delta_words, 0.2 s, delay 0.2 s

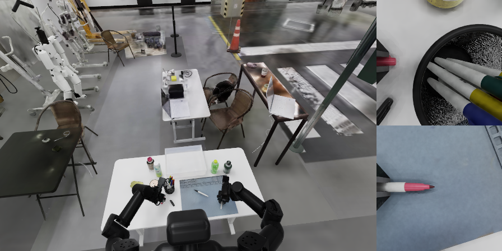R 229 1331 510, 0 100 0, 97 0 -24, 11. L -218 1329 531, 14 97 22, 95 -7 -30, 12. Camera 1349, -1 71 70, 100 2 0

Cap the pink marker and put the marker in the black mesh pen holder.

R left 1 up 50 away 1 tipaway 2 ccw 2 tipleft 3 close 11 L right 3 up 55 away 3 tipaway 2 tipright 3 close 12
